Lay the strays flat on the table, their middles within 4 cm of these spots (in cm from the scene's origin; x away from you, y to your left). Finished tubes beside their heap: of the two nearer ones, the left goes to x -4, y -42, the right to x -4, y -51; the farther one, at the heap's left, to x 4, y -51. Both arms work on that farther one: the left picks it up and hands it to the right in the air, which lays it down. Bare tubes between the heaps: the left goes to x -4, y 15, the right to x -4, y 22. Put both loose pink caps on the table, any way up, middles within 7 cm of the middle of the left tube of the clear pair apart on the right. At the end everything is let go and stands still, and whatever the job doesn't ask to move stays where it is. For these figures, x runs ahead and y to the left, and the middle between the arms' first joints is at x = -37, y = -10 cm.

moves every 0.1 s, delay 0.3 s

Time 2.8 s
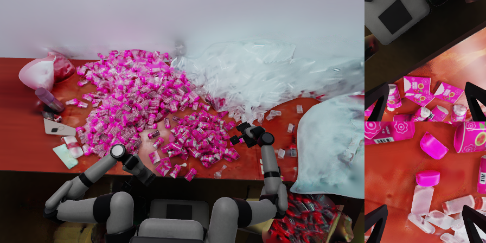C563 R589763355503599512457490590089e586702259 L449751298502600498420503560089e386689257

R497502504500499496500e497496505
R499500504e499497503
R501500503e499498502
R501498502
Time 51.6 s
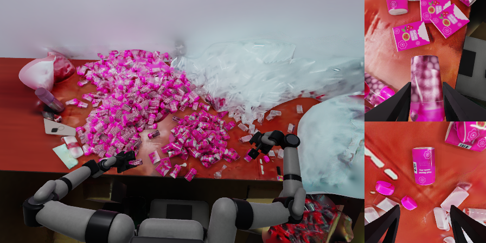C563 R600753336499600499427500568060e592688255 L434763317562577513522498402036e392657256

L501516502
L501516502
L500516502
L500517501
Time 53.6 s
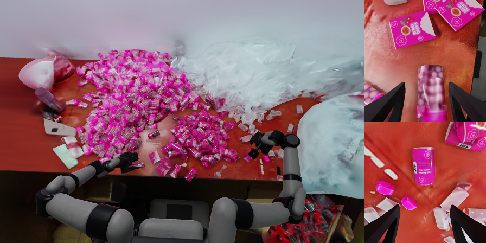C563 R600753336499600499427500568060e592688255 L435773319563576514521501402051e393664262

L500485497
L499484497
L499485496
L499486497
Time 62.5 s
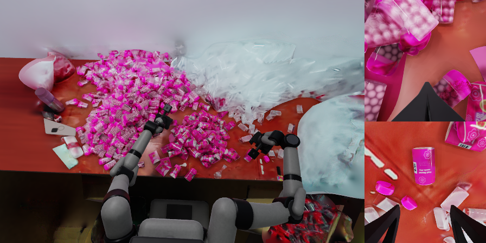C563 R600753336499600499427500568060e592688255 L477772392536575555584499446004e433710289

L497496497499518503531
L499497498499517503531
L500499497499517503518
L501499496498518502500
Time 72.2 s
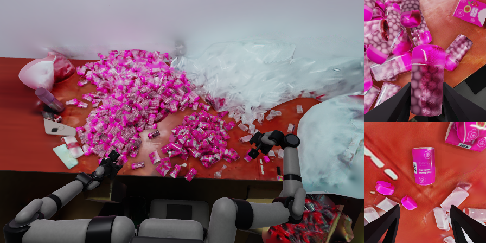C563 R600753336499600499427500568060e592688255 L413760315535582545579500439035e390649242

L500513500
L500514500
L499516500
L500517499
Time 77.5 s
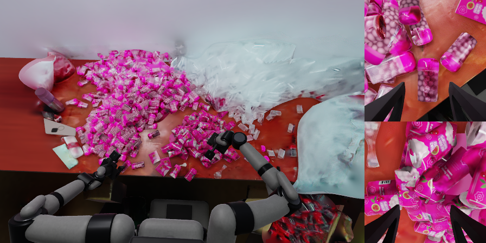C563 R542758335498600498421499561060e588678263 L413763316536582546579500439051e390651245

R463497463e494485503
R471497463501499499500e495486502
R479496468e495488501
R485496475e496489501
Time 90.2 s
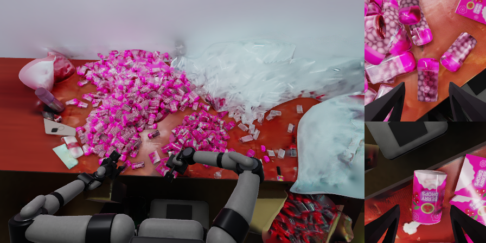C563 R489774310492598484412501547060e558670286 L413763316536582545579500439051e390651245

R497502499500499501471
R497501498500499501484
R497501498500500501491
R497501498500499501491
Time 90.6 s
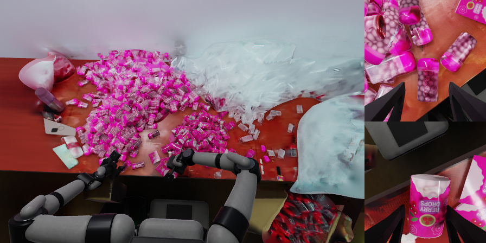C563 R489778310492598483412501547045e557673287 L413763316536582545579500439051e390651245

R497501498500499501491
R498481498
R498461498
R500468502
R503487509
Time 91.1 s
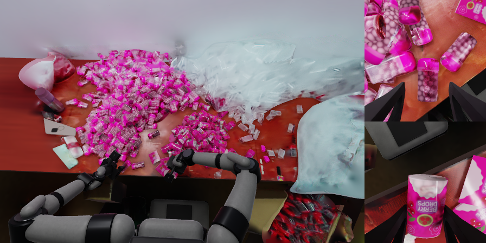C563 R489778310492598484412501547041e557673287 L413763316536582545579500439051e390651245

R503498503
R502499502
R502499502
R502499501
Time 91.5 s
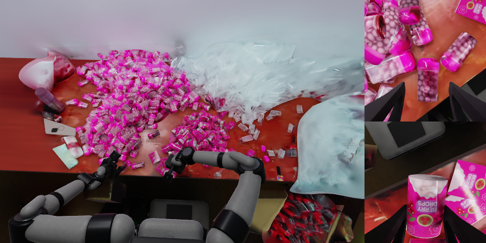C563 R487769309491598484411499545041e559667286 L413763316536582545579500439051e390651245

R502499501
hold
hold
hold
R513485501
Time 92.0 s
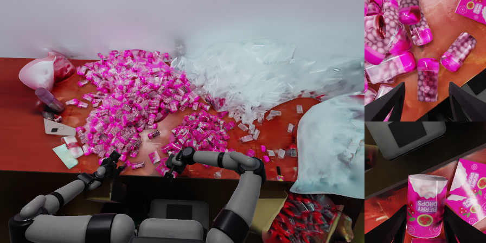C563 R488769309491598483411500546041e560667285 L413763316536582545579500439051e390651245

R526470501500501500490
R536472505501502500490
R537484505501503500490
R533491503
R533496499500502500490
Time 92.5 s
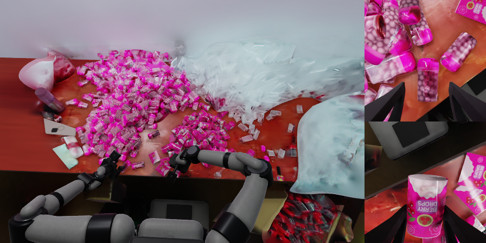C563 R495763309491598483412500547041e564662282 L413763316536582545579500439051e390651245

R534496502501503500490
R534498502
R534499503501502500490
R535500503501503500490
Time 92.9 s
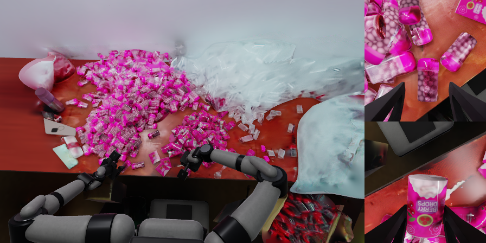C563 R509759310491598483414501552041e571656275 L413763316536582545579500439051e390651244

R536501503501504500490
R537502503501504500490
R536502502500503500490
R535502502500503500490
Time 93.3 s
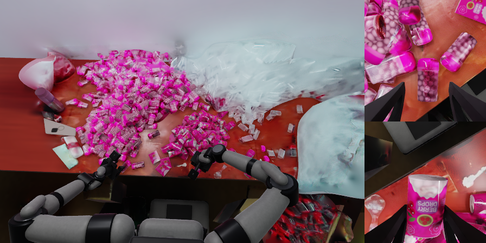C563 R522759310490598484417501555041e576653268 L413763316536582545579500439051e390651244

R535503502501503500490
R535505501500503500490
R534505500500504500490
R534507500500503501490
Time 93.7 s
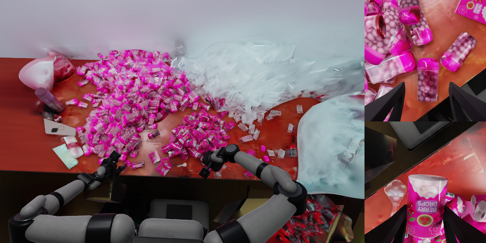C563 R535759310489598485419501559041e579652263 L413763316536582545579500439051e390651244

R534507500500502501490
R534508500500503500490
R532509501500503500490
R532511502
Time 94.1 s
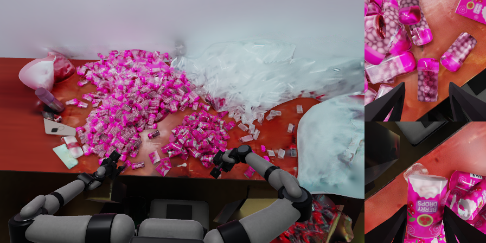C563 R548761311489598486422500563041e582652260 L413763316536582545579500439051e390651244

R530513501500501501490
R524520500
R520527501500501501490
R515528499
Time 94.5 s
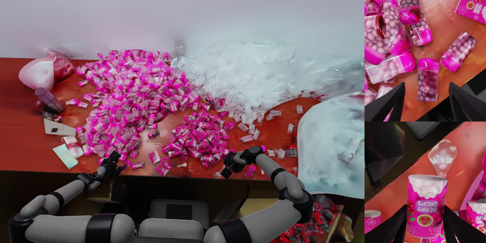C563 R565766310489598486425501567041e583655259 L413763316536582545579500439051e390651244

R503520498
R497513500
R495506502501498501516
R497502502501499500516
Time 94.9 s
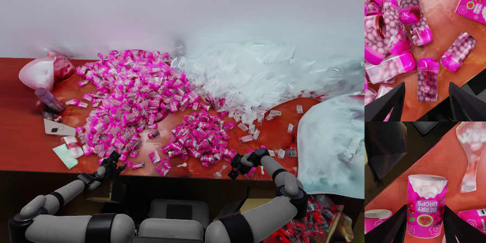C563 R574775310488598486427501569041e584661261 L413763316536582545579500439051e390651244

R498500501500499500512
hold
R498500501
R497500501
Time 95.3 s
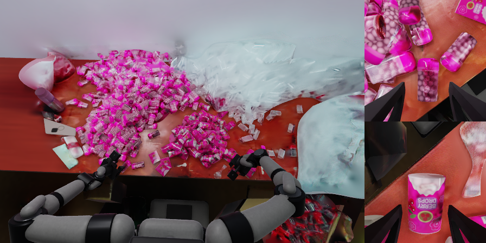C563 R574777310488598486427501568055e584662262 L413763316536582545579500439051e390651244

R498488501
R499475501
R500461501
R504456501
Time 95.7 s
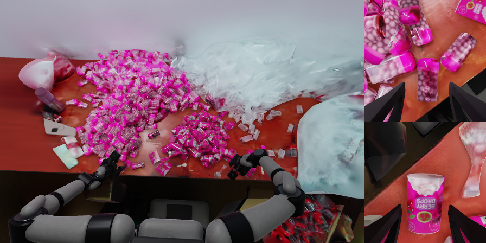C563 R573777310488598486426501568056e584662262 L413763316536582545579500439051e390651244

R504473498
R503491499
R500501495
R499502495
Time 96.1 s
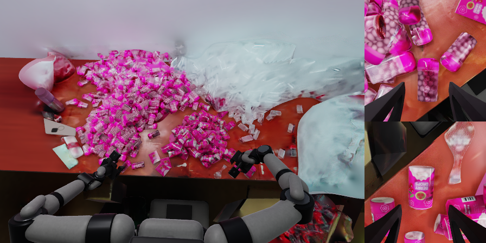C563 R573763312488598487426500567056e584655258 L413763316536582545579500439051e390651244

R499502495
R500502496
R500501497
R500501498
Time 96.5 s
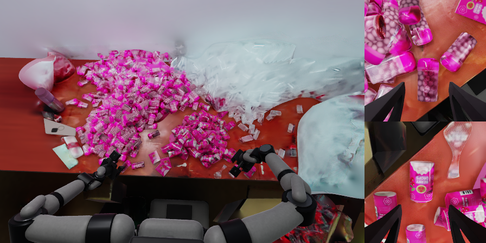C563 R573761312489599488426500568056e584653257 L413763316536582545579500439051e390651244

hold
hold
hold
hold
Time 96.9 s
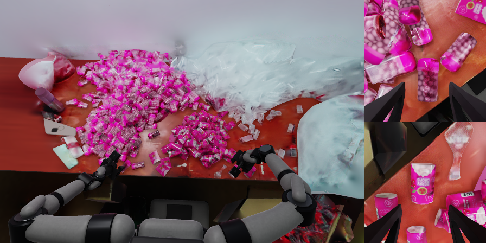C563 R573762311488598487426500568056e584653257 L413763316536582545579500439051e390651244

hold
hold
hold
hold
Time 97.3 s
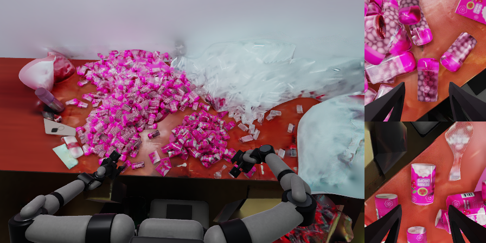C563 R573762311488598487426500567056e584653257 L413763316536582545579500439051e390651244

hold
hold
hold
hold
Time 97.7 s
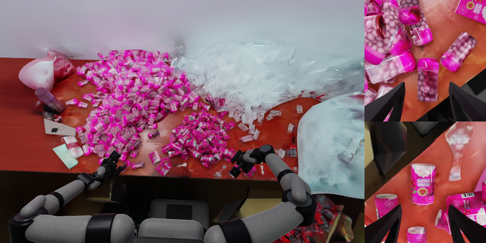C563 R573762311488598487426500567056e584653257 L413763316536582545579500439051e390651244

hold
hold
hold
hold
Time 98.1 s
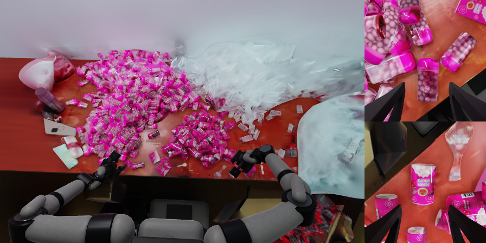C563 R573762311488598487426500567056e584653257 L413763316536582545579500439051e390651244

done
